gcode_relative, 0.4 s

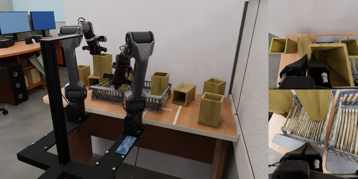R 213 39 100, 39 36 -85, 26 -93 -27, 0. L 356 241 226, 45 -1 -89, -2 -100 0, 7. Camera -770 -462 515, 87 35 -36, 37 -93 0

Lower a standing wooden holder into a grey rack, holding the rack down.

T1 G91 G1 X0.8 Y0.7 Z1.7 A0.6 B-0.4 C0.0 S0.0
T2 G91 G1 X11.7 Y-19.7 Z-1.9 A-0.2 B0.0 C0.1 S0.0
